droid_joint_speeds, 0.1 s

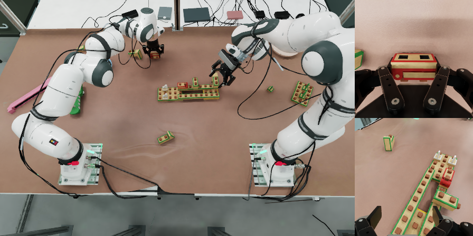R joints 19 10 2 -133 52 122 -135, 391 -214 144, -34 61 -72, 87 49 -1, 88. L joints -27 67 -1 -50 1 117 -30, 700 155 19, 1 0 -100, 2 -100 0, 64. Camera -268 -27 1087, 42 2 -91, 0 -100 -2

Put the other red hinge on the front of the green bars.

[0.00, 0.00, 0.00, 0.00, 0.00, 0.00, 0.00, 0.01, 0.00, -0.29, 0.00, 0.05, 0.00, -0.34, 0.00, 0.72]
